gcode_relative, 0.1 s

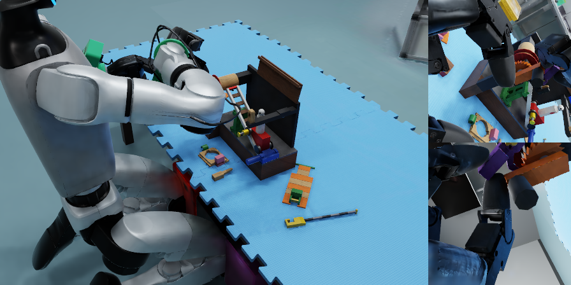R 327 42 195, 85 -21 -47, 9 96 -27, 12, tips 8 77 123, 5 98 117, -42 46 51. L 214 108 154, 10 -98 -18, -92 -2 -40, 51, tips -8 -57 130, -9 -116 125, -46 -48 60. Camera -94 -681 655, 41 67 -62, 85 -53 0

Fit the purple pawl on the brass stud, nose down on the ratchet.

T1 G91 G1 X-3.8 Y0.8 Z1.6 A0.0 B0.0 C0.0 S19.3
T2 G91 G1 X0.0 Y0.0 Z0.0 A0.0 B0.0 C0.0 S57.3
